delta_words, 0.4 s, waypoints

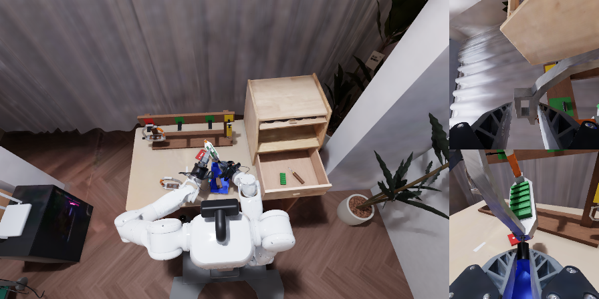R -38 1203 595, -61 39 69, 78 13 61, 14. L -98 1066 609, 44 -35 83, -6 91 41, 26. Camera 1333, -1 87 50, 100 1 0

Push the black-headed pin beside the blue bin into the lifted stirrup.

R left 4 up 1 away 4 tipaway 0 close 14 L right 0 tipaway 0 close 26
